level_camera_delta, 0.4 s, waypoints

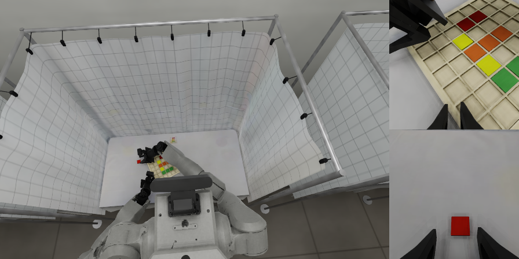R -377 1316 417, -80 56 -23, -23 7 97, 43. L -287 1318 301, 8 63 77, 98 10 -18, 13. Camera 1355, 0 90 45, 100 0 0

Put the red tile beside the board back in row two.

R486507498499501493501 L499502499499500501487
